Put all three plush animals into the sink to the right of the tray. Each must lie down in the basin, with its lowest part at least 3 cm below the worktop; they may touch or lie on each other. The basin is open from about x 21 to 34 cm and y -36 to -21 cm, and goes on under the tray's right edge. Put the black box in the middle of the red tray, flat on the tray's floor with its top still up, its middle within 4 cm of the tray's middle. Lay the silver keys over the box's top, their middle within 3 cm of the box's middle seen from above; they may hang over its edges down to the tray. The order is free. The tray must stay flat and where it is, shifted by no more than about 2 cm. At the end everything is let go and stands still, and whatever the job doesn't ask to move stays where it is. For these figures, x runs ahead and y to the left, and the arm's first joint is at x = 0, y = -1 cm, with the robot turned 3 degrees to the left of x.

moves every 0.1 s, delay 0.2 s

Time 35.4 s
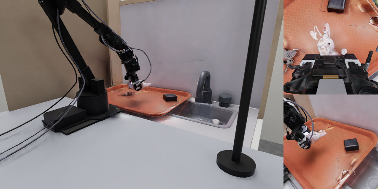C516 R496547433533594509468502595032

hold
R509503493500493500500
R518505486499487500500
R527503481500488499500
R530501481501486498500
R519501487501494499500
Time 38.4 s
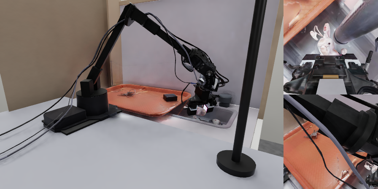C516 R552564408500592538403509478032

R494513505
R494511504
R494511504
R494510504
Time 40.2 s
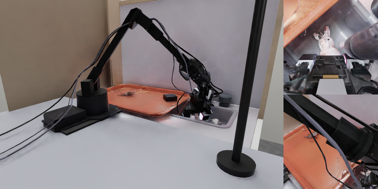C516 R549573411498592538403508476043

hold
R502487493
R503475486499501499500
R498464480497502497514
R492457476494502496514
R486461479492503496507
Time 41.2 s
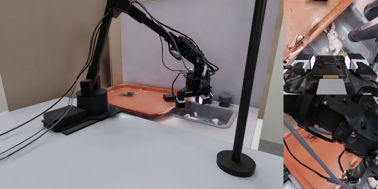C516 R543556404503595531403510478056

R474493522492501497500
R481496527492500496500
R487497530493500496500
R491499533493500497500
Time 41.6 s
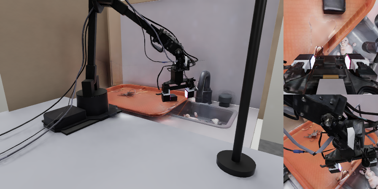C516 R531551411508598520402511482056

R494501533493499498500
R497500531494499497500
R500498526495499496500
R502497521496499496500
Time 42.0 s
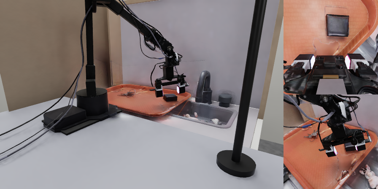C516 R527552423510599512402512483056

R503498512498499497500
R504497510498499498500
R503498510497500498500
R502498511497499498500
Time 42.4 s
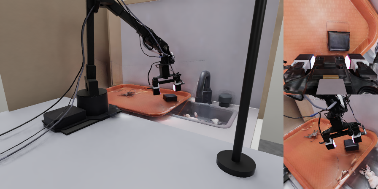C516 R525552431513599506403513482056

R501498509498499498500
R503498507498500498500
R503498507
R503497508498500498500
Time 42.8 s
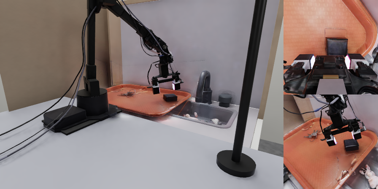C516 R525552435514599504403515482056

R502497506
R502498504
R503498501
R503498499
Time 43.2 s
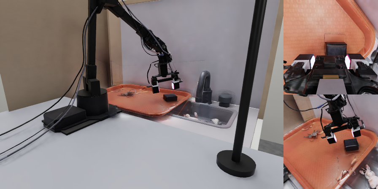C516 R525552438515599503403515483056

R504497500
R504497500
R503498500
hold
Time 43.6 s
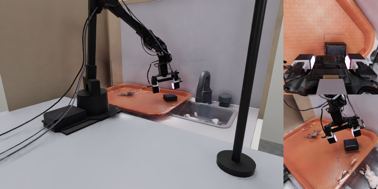C516 R525552438516599503403516482056

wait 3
R507508499499499500500
R515516499500497499500
R515519499
R513517501
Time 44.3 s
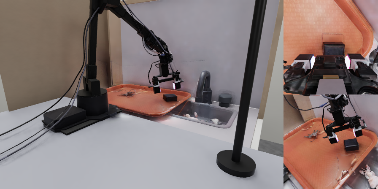C516 R527554439515599502403515481056

R507512499499501505500
R500508499499501511500
R499506500500501510500
R500505500500501509500
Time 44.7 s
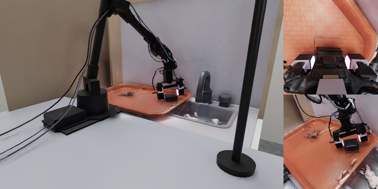C516 R530559439514599501403514480056

R501502501501500505492
R501501500501501501492
R500500500501501500484
R500500501502501500484
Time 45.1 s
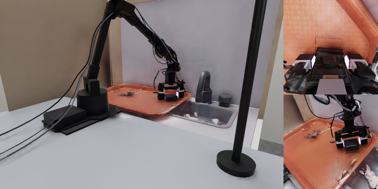C516 R530561439502600498402502479051

R500500500502501501484
R500499500501501501492
R500500500501501500492
R501488500501500500492
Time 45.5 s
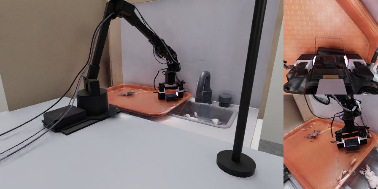C516 R530561439502600499402502480049

R500477501501500500490
R501466501
R503458501
R502474501
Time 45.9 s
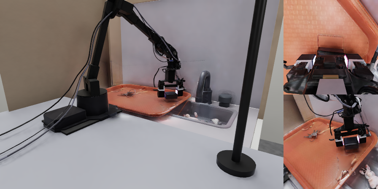C516 R529559439500600498402499480049

R502491501
R501498500
hold
hold
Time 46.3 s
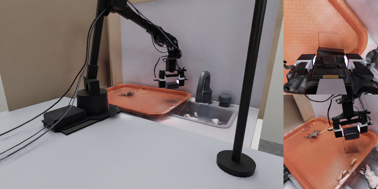C516 R530548439502600499402502480048

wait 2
R489502503500494500490
R477505506500488500490
R469506505500486500490
R466506506500484500490
R466505505500484500490
R467505504500484500490
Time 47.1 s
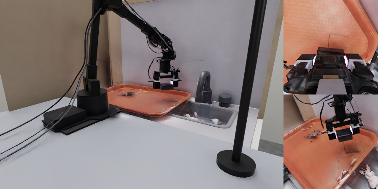C516 R523549439501600499406501467048

R467507504500485500490
R466508504500486500490
R469510504500489500490
R474511504500493500490
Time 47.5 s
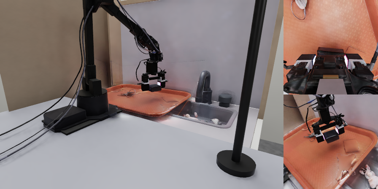C516 R510551440501600499415501447048

R480510503500495500490
R484510502
R487510501
R489509501499500501490
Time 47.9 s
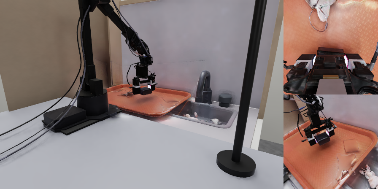C516 R501555441502600500422501438048

R491508500
R492507500
R493507500
R495507499
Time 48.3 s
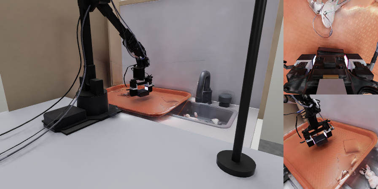C516 R498557442502600500422502437048

R495509499
R495510499
R496507499499499501514
R497504499499499501509
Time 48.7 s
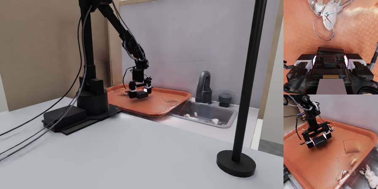C516 R498559442502600501422502437048

R497503499499500500506
R497502499
R497502499
R497503499
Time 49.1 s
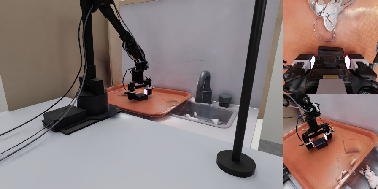C516 R497560442502600500422501437056

R498502499
R499501499
hold
hold
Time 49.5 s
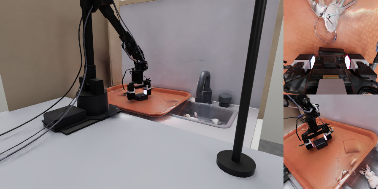C516 R497561442501600500422501437056

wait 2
R500489501
R501478501501500500500
R502474503502499499500
R503474504502497499500
R499481509501495499492
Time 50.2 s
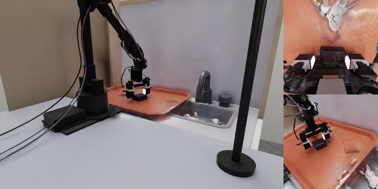C516 R496559441500600498422499438056

R495488515501493500492
R490494519501492500495
R490497520501492500500
R491498517501494500500
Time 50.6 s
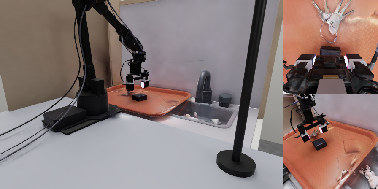C516 R495552444501600499425500434049

R495498511501497500500
R496498509501497500500
R496498510500497500500
R496499510
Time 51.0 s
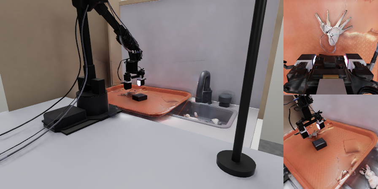C516 R491551449502600499433501426048

R496499508501498500500
R497499508501497501500
R497498509501497500500
R497499509501498500500
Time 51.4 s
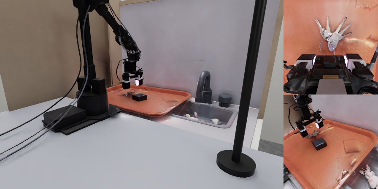C516 R489552452501600499435500424048

R498498507
R500498504
R500497503
R501498503
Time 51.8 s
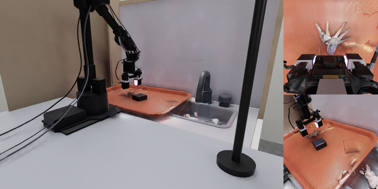C516 R488552454501600499437500422048

R501498503
R501497503
R500498502
hold
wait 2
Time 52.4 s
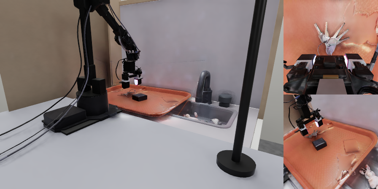C516 R488552454501600500437501422048

R500509501
R499518501
R500522498499499500500
R500521497498498500500
R499518496
R499514496
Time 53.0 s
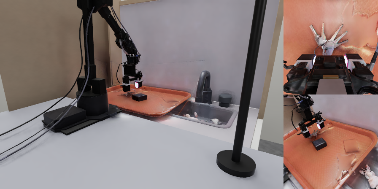C516 R489556456502600501437502422048

R499509496499499500460
R499505497499499500460
R500503497499499499468
R500502497499499499479
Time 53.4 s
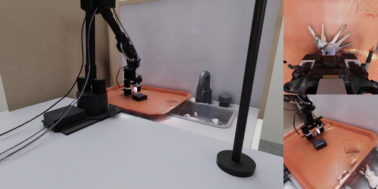C516 R488560456501600500437501422027

R499502497499499500479
R499503497499499500479
R501490499
R501477500500500499490
R500466501
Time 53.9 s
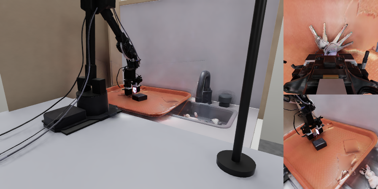C516 R488560455501600500437501422022

R500459503502501500490
R502472505503501499490
R502488504503500499490
R501496502
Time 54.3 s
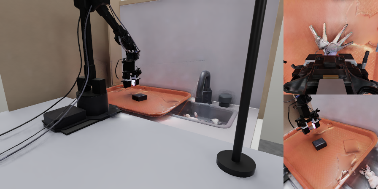C516 R488550454500600498437499422022

R501496502
R501496502
R501496502
R501497501
R500498501
hold
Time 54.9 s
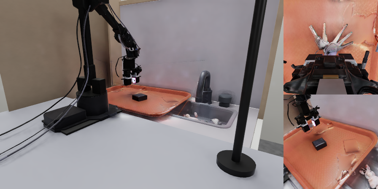C516 R488549455501600499437500422022

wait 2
R508501491
R515504482
R519505476
R520507471498501499490
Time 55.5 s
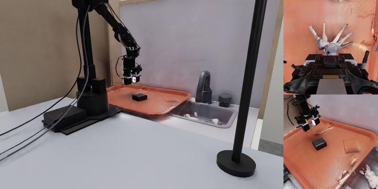C516 R489548454501600501438501422022

R511506481
R509506483
R511508481
R510508480
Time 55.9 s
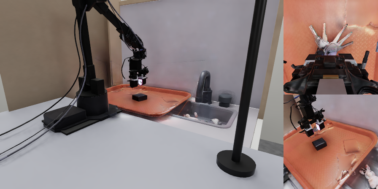C516 R495549446501600500437500423022

R507508483
R505508486
R504507487
R504507489
